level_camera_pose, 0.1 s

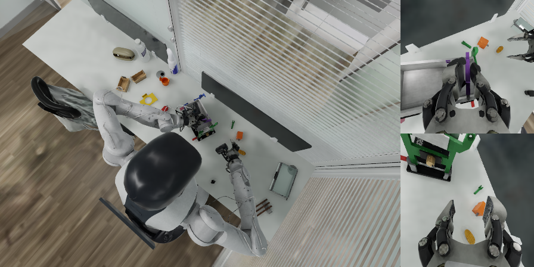R 185 1156 199, -17 47 86, 78 -48 41, 57. L 27 1089 328, 88 44 18, 30 -21 -93, 8. Camera 1312, 1 98 22, 100 -1 0
R546789300483547586578452541057 L507772332588544518530479407008

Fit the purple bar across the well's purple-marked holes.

R551795301489546588587461531058 L505773335587537532538490408000
